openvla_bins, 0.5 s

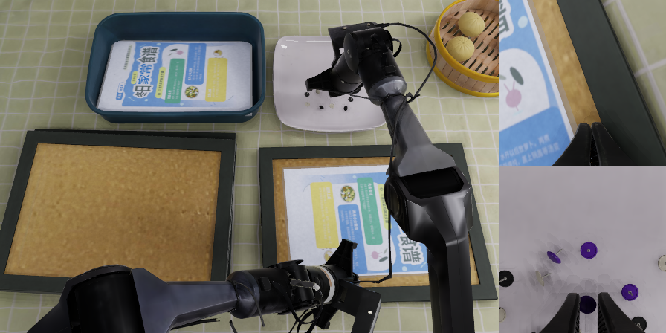R 173 -156 984, -6 14 99, 98 -18 9, 9. L 176 199 833, 55 17 82, -32 95 2, 0. Camera 866, 0 -41 -91

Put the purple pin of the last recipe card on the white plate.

128 129 135 128 128 128 0 128 128 128 128 128 128 1
